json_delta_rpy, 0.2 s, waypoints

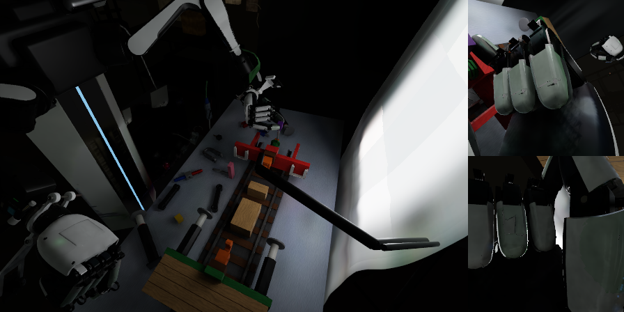R 355 -359 231, 20 0 -98, -97 -13 -20, 0, tips 39 80 63, 39 56 67, 23 74 8, 39 72 -5, 53 72 -17. L 472 289 198, 77 -7 -63, -2 -100 8, 16, tips 32 -94 69, 31 -51 72, 20 -74 9, 32 -73 -5, 47 -73 -20. Camera 619 -317 679, -32 60 -73, 88 47 0

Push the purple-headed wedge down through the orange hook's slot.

{"right": {"position": {"x": 0.1, "y": 0.0, "z": -0.1}, "rotation": {"roll": -0.1, "pitch": 0.2, "yaw": -0.2}, "thumb": {"thumb_x": 0.0, "thumb_y": 0.1, "thumb_z": 0.0}, "index": {"index_x": 0.1, "index_y": -0.6, "index_z": 0.3}}, "left": {"position": {"x": -0.2, "y": 0.0, "z": -0.7}, "rotation": {"roll": -0.3, "pitch": 0.2, "yaw": 1.4}, "grip": 0.00, "thumb": {"thumb_x": 0.0, "thumb_y": -0.1, "thumb_z": 0.0}, "index": {"index_x": 0.0, "index_y": 0.1, "index_z": 0.0}}}
